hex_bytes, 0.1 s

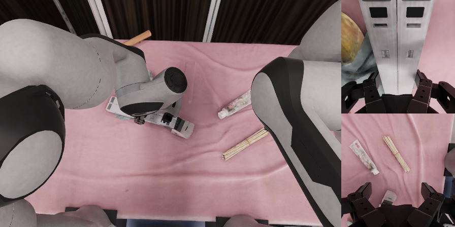R 254 554 220, -1 100 -3, -5 -3 -100, 85. L -100 814 324, -37 92 12, -30 0 -95, 58. Camera 853, 1 93 36, 100 -1 0

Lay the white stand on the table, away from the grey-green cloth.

8008008008008008000037D8803788800800800C9A
